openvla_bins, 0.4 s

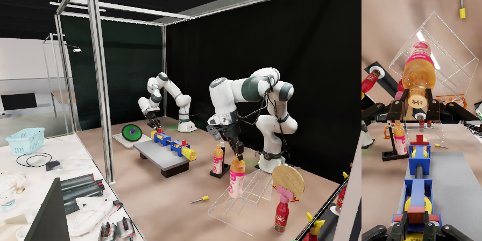R -186 75 1695, 49 76 -43, -79 17 -60, 25. L 261 158 911, 33 90 30, -14 -26 95, 30. Camera 755, 0 -96 -28

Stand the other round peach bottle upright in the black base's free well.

128 128 128 128 128 128 0 128 128 128 128 129 128 1
